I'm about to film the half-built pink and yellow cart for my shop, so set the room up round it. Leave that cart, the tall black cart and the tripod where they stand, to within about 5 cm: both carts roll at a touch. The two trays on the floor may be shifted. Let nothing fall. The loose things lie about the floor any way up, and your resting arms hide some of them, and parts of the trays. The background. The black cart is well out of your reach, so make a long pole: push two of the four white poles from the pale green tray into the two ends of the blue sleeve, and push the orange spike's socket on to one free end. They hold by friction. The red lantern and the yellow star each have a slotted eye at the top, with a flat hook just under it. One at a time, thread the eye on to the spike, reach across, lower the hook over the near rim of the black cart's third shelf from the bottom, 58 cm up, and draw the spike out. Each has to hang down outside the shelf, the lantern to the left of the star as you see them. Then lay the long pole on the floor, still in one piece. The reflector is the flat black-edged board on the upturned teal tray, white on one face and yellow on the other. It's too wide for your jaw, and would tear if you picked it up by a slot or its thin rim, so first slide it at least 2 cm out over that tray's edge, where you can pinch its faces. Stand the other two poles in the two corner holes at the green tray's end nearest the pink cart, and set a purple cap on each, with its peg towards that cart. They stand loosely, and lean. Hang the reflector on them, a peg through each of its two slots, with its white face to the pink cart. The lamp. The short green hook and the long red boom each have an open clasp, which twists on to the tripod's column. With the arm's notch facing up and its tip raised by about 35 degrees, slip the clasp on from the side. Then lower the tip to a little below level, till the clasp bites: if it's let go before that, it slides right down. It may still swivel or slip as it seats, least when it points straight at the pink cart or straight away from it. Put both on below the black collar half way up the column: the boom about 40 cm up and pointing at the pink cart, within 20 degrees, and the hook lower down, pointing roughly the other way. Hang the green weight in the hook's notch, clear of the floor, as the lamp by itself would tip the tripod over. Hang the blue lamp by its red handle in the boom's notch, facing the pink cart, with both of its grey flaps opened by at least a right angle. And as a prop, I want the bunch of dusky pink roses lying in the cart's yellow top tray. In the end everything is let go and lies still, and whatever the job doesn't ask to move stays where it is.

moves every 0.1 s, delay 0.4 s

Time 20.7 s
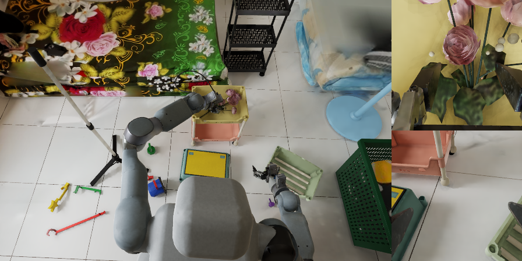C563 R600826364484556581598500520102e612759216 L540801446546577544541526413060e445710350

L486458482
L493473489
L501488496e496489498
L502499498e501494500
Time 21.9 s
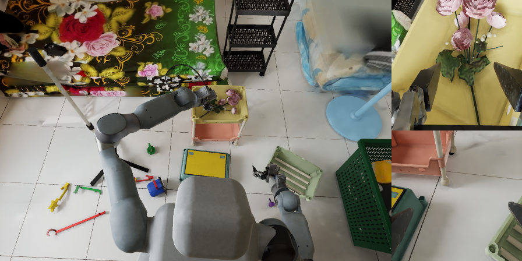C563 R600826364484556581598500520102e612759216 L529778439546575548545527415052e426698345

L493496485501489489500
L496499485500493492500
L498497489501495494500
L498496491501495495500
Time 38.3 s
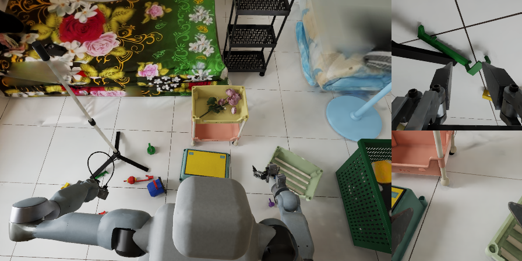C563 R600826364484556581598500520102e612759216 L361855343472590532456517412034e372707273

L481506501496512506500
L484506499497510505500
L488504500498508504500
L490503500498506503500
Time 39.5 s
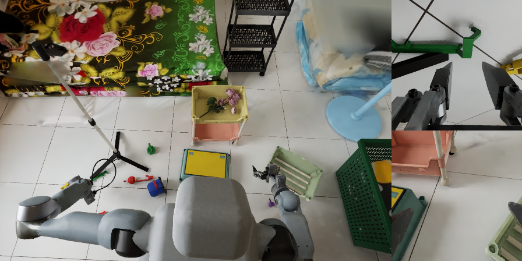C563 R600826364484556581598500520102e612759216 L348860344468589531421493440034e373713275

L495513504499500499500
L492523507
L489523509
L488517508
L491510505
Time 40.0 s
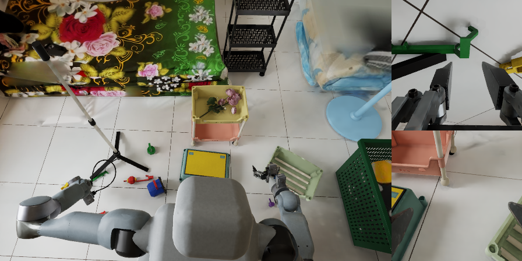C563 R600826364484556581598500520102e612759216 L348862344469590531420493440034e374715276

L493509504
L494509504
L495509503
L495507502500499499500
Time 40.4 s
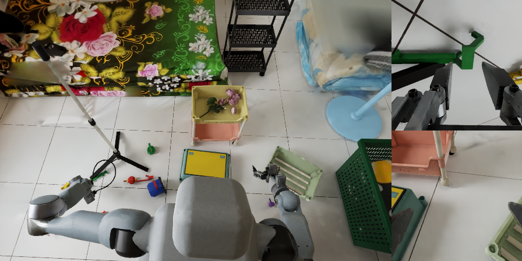C563 R600826364484556581598500520102e612759216 L345871347469590531420493440034e376723279

L495506502
L495506503
L496506503
L497505503
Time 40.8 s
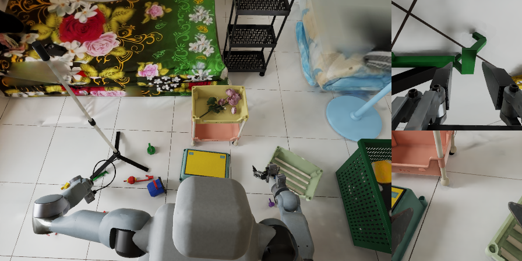C563 R600826364484556581598500520102e612759216 L344874347470590530420494440034e378727280

L497502501500500501466
L498501501500500501466
L499500500500500500477
L499500500500500500485
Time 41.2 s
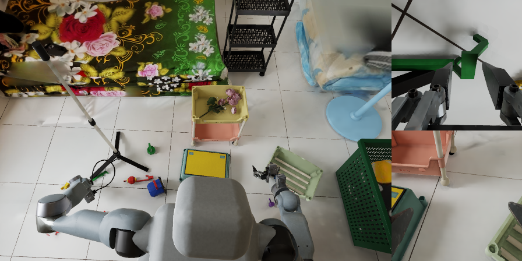C563 R600826364484556581598500520102e612759216 L343876348470590530421494439034e378729281

L499500500500500500485
L500500500500500500485
hold
hold
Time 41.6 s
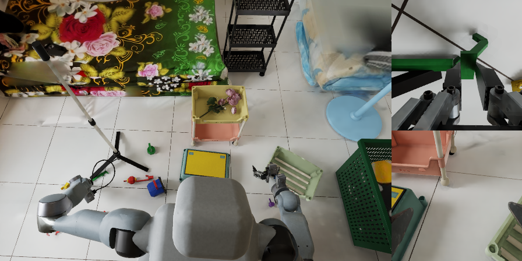C563 R600826364484556581598500520102e612759216 L343876348470590531420494440016e378728280

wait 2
L504498494
L508497488
L510483486
L509469488
L509457495502498498490
L513454500504496496490
L515454507508492493490
L516456511511489491490
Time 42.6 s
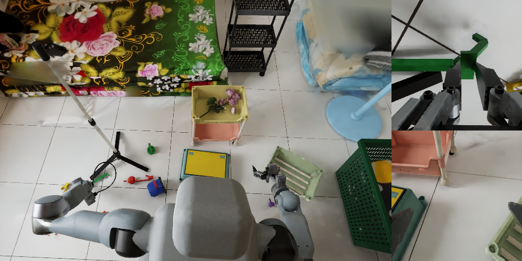C563 R600826364484556581598500520102e612759216 L345870343469590530421493440016e376722278

L516463513512488490490
L516469513512488491490
L515474512512488491490
L515477512512488490490
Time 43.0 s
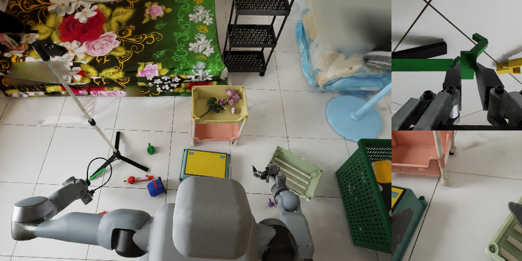C563 R600826364484556581598500520102e612759216 L349852344473589536428506431016e372706273

L513480511511488491490
L512482509511488491490
L513483510511488491490
L512483509511488491490
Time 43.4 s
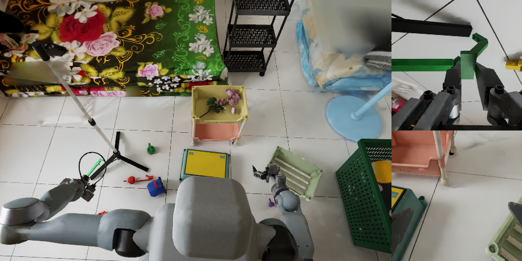C563 R600826364484556581598500520102e612759216 L355839350478585548446530421016e372696270

L513484510512488491490
L513484510512488491490
L513485510511488490490
L513485511511488490490
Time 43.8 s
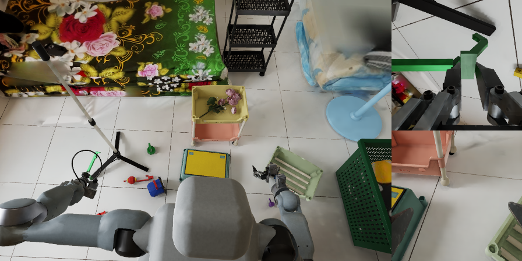C563 R600826364484556581598500520102e612759216 L358833353479580556463547419016e372692269

L512485511512488491490
L513486511512488491490
L513487510511488491490
L514487511512488491490
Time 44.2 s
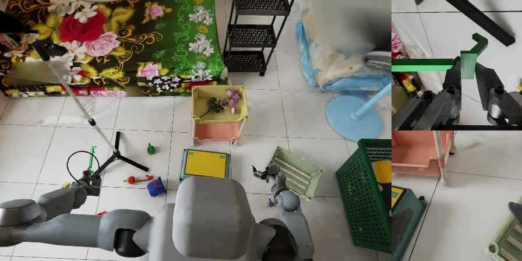C563 R600826364484556581598500520102e612759216 L362827357479573565486563424016e372690269

L515487512512488491490
L515488511511488490490
L514487511512488490490
L514487512512488490490
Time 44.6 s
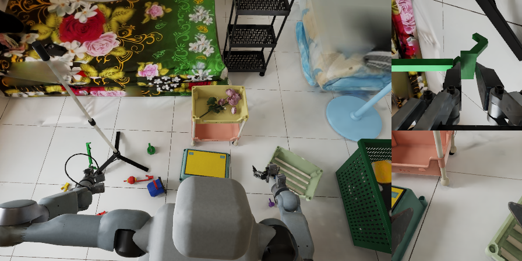C563 R600826364484556581598500520102e612759216 L366821361475564572507576435016e372691269

L515489511512488490490
L514488512512488491490
L514490511511488491490
L514489512512488490490
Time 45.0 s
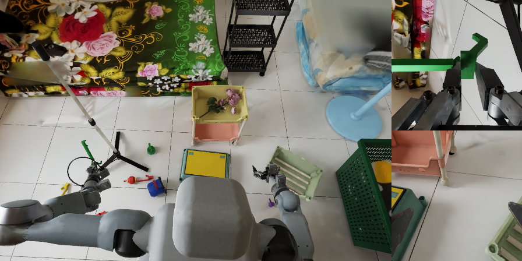C563 R600826364484556581598500520102e612759216 L370817364469556577529583451016e372695270

L514489513513488490490
L514490513512487490490
L514492513512487490490
L514492514513488491490
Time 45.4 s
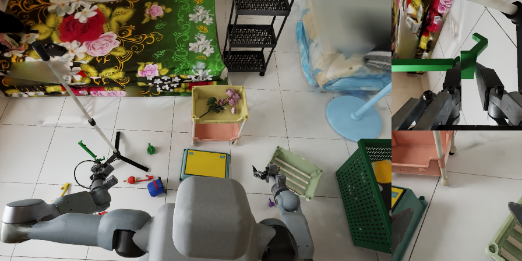C563 R600826364484556581598500520102e612759216 L375813367461547579549584475016e372703272

L512499513512488491490
L510503512510490492490
L505503510508492495490e506526501
L502502507506494496490e505522498
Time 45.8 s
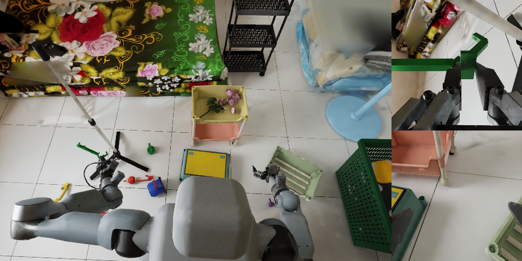C563 R600826364484556581598500520102e612759216 L380811370453540579561579496016e373711275

L500503504505494497490
L500503504505495497490
L502504505505495497490
L501503505504495497490
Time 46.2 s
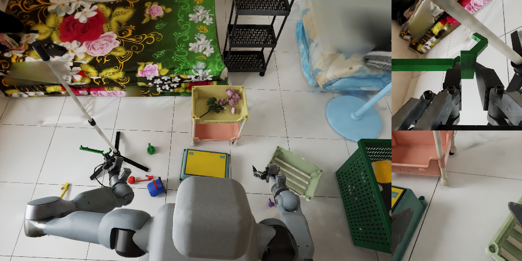C563 R600826364484556581598500520102e612759216 L384814373448536577568573511016e375721277

L501503505504495497490
L499500504503497499490
L498498503
L497497502
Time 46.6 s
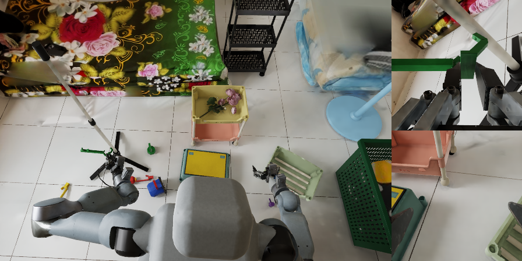C563 R600826364484556581598500520102e612759216 L385816374444534576570568521016e377728277

L497497502
L497497502
L497497502
L497497502
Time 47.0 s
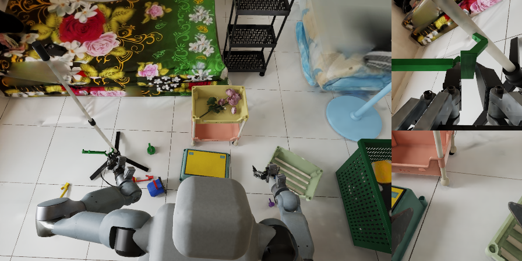C563 R600826364484556581598500520102e612759216 L386817374443534575570567523016e378730278

L498497502
L499498501
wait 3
L497499508
L495499516499501501490
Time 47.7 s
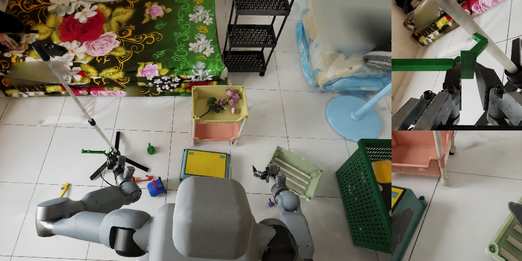C563 R600826364484556581598500520102e612759216 L385817375443533575570567523016e378730278

L496499513
L497500510
L497502510
L498501508
L498500507
L499502507
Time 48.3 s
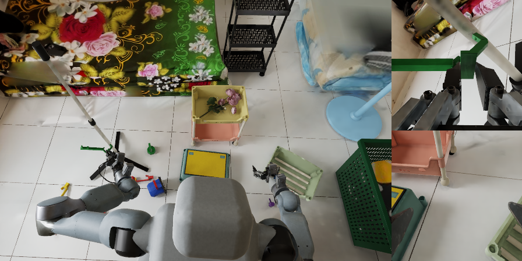C563 R600826364484556581598500520102e612759216 L383816379443533575569568522016e378730279

L498501508e502506497
L498501507e502506497
L498502506
L498502506
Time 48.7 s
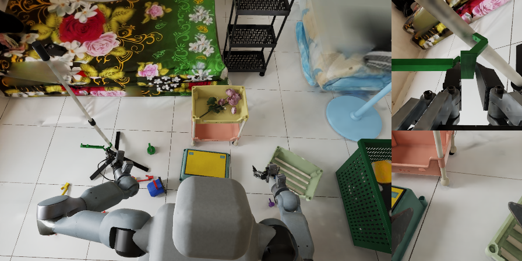C563 R600826364484556581598500520102e612759216 L382816383443533576569568522016e379731279

L499501505
L500501503502500493490
L501502501504500487490
L500500500504500486490
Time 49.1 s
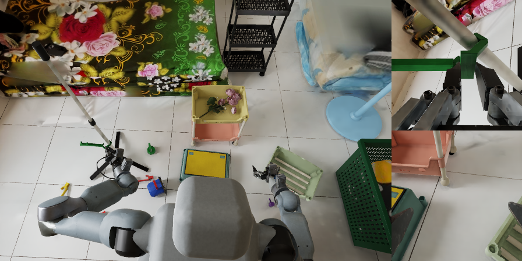C563 R600826364484556581598500520102e612759216 L381816385443533575569568522016e379731279

L502501499504500486490
L503501499504500485490
L502501499504500485490
L501500500505500486490
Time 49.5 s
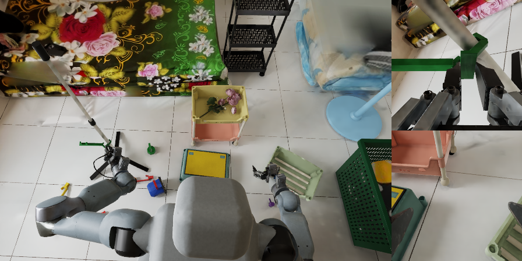C563 R600826364484556581598500520102e612759216 L381816386448537577578557526016e378729278

L502501500505501486490
L502502499504501485490
L500501499504500485490
L501500500504500486490
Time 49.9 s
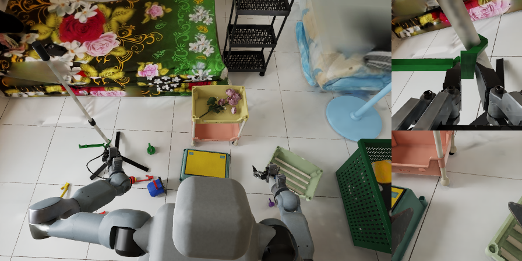C563 R600826364484556581598500520102e612759216 L381817387457542580589535530016e376723275

L501500499504500487490
L500500499504500489490
L499501499503500490490
L500501499503500491490
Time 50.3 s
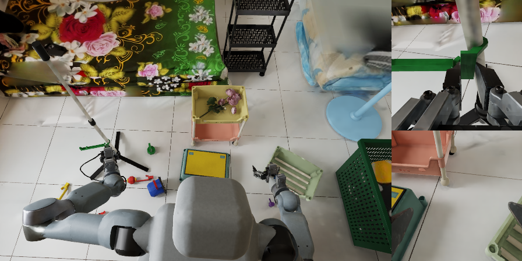C563 R600826364484556581598500520102e612759216 L382818387465545583594516531016e374719274

L499500500503500491490
L499501500501500495490
Le500501495
Le500502495
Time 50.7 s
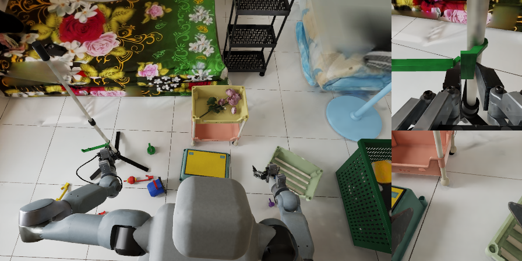C563 R600826364484556581598500520102e612759216 L383818387472545585595500531016e374717273

hold
hold
hold
L500501499501500498490
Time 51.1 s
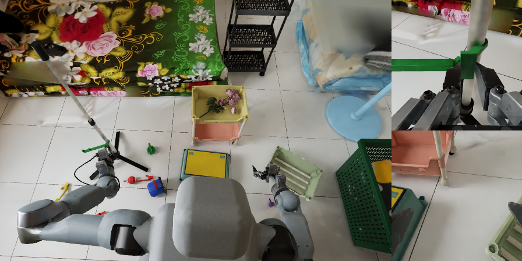C563 R600826364484556581598500520102e612759216 L382818387474545585595495531016e373716272

L500500499501500497490
L500501499
L501501500
L501501500
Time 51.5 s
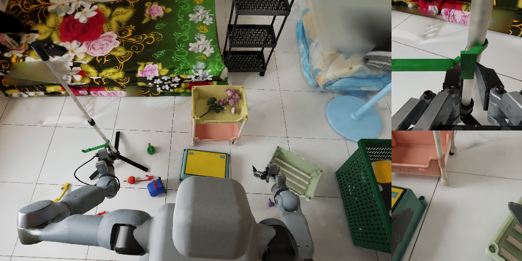C563 R600826364484556581598500520102e612759216 L382818387475545586595495531016e373716272

hold
L500501499500500499530
L500501499500500499530
L501501500500500500526
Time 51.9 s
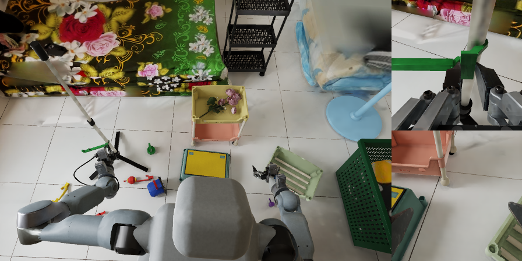C563 R600826364484556581598500520102e612759216 L382818387475545586595493531016e373716271

L501501499500500500508
hold
L501502499
L501502499
L501502499
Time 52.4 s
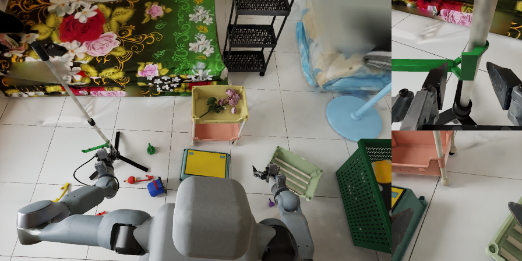C563 R600826364484556581598500520102e612759216 L382818387475545586595493531045e373715271

L505493484
L509484470
L513478463
L516477463
L512487477
L508499490
L503503497
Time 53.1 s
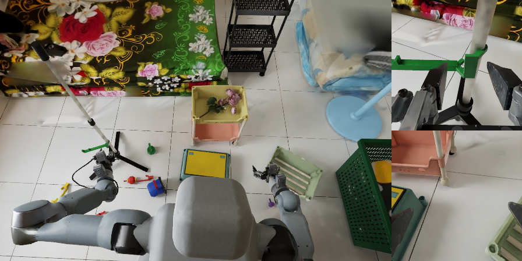C563 R600826364484556581598500520102e612759216 L384810377474543586595493532045e372707271

L502502498
L502502498
L502502498
L502502498
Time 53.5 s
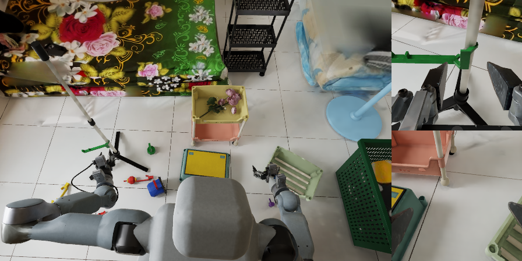C563 R600826364484556581598500520102e612759216 L385807374475544586595492531045e372700271

L502502498
L501502498
L501501498
hold
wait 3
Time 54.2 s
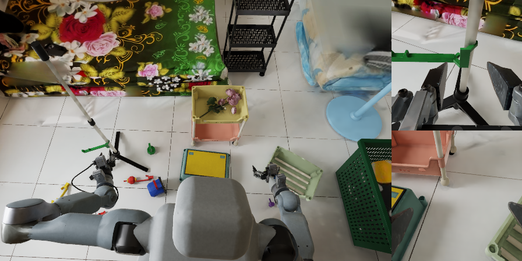C563 R600826364484556581598500520102e612759216 L386808373475545586595493531045e372700271

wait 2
L508512505496505501535
L517523511493509501535
L515521514494509501526
L514519515495509502508
L516523515494509502500
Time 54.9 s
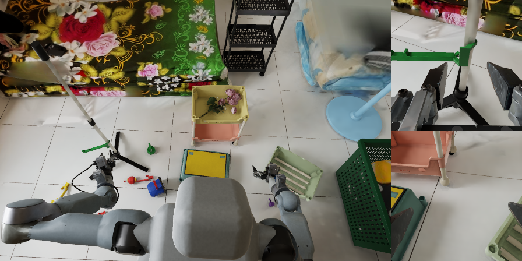C563 R600826364484556581598500520102e612759216 L388810373477547585596494529054e372702271

L515521514494508502500
L514519516494508502500
L516522517494509502500
L515519515495508501500
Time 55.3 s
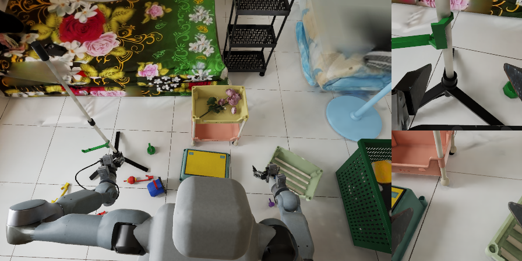C563 R600826364484556581598500520102e612759216 L396821377488556582599498515080e372707271

L514520515494508501500
L515523516493510502500
L514519516495508502500
L512520516495508502500
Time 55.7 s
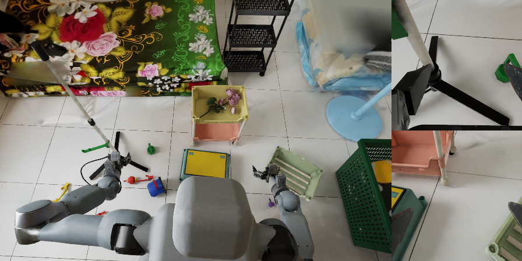C563 R600826364484556581598500520102e612759216 L403830382497564577600501503080e374716272

L516524515493509502500
L513522514493508501500
L514521514494508501500e511525509
L515524515493509502500e514527512
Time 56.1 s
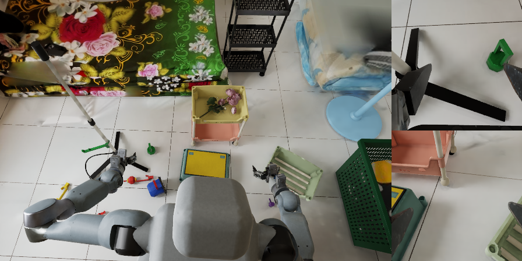C563 R600826364484556581598500520102e612759216 L411841387507572569599504487080e376725275

L514522514494507501500
L512520517494508502500
L513523513493509502500
L514521513494507501500
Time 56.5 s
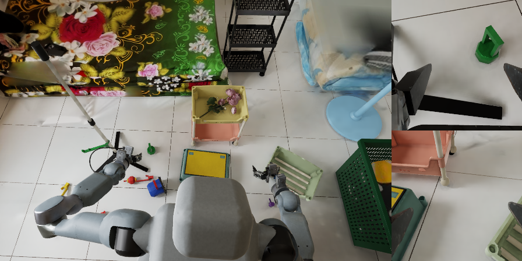C563 R600826364484556581598500520102e612759216 L419851392514579560596503473080e381735280

L504512509497503501500
L503510507497503501500
L505512506496504501500
L507511507497504501500
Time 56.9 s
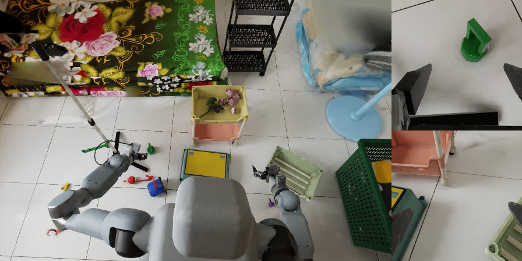C563 R600826364484556581598500520102e612759216 L425858396519584552593502463080e386741286

L504509506498503501500
L502507504498502501500
L503506504498502500500
L503506504498502500500
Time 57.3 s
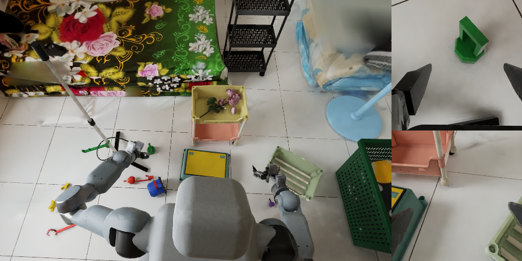C563 R600826364484556581598500520102e612759216 L427862398520586547591502458080e389745291

L502506504498502501500
L503506503498502501500
L502503503
L500501502
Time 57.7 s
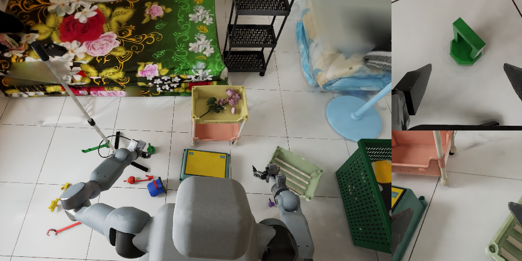C563 R600826364484556581598500520102e612759216 L429865399521587544589501454080e392747294

hold
hold
hold
L502512507500501500500
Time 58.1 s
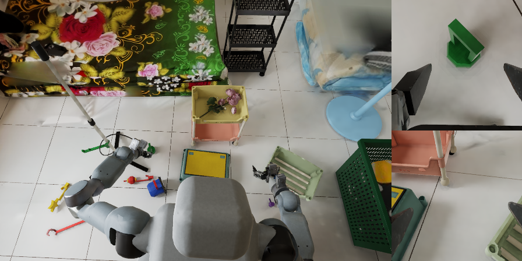C563 R600826364484556581598500520102e612759216 L430867400521588542588501453080e394748297

L505522511500502499500
L505524511
L498520510500501501500
L497512507
L499510506
L500509505
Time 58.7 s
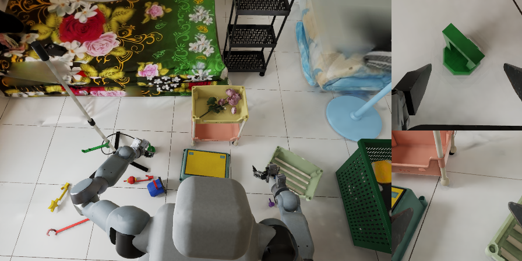C563 R600826364484556581598500520102e612759216 L433874404523588542587500450080e399751300

L502509505
L500507504
L500507504
L500507504
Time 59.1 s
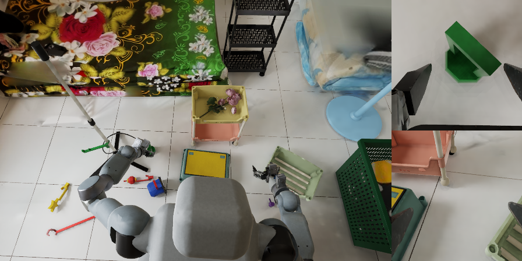C563 R600826364484556581598500520102e612759216 L433878406523588542587501450080e403754303

L501506504
L500505503
L499503502500500500460
L499501501500500500460
